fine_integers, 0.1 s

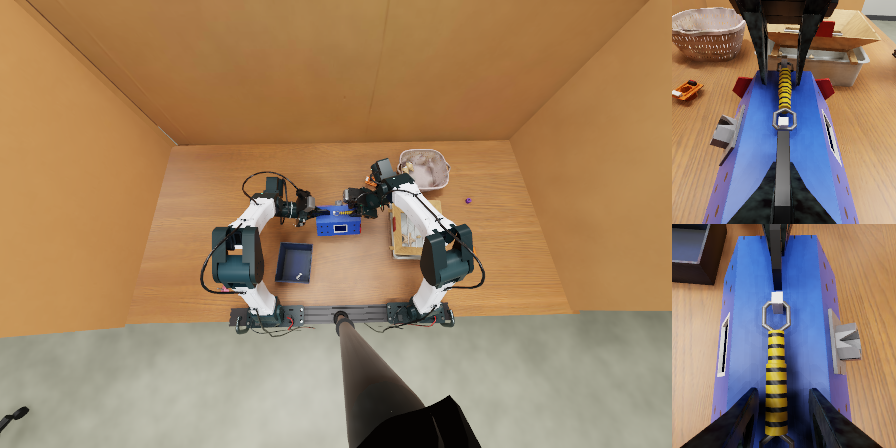R 353 -33 127, -1 64 -77, 100 1 -1, 33. L 347 78 130, 3 -94 -34, -100 -3 1, 6. Camera 19 35 896, 35 -1 -94, -2 -100 0
35340,-3330,12660,-18119,-18272,-6417,3271,34692,7836,13006,14938,-14341,10328,599

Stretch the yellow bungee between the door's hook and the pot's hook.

35175,-2862,13326,-17716,-18194,-6664,3382,34708,7855,13018,14938,-14342,10328,0
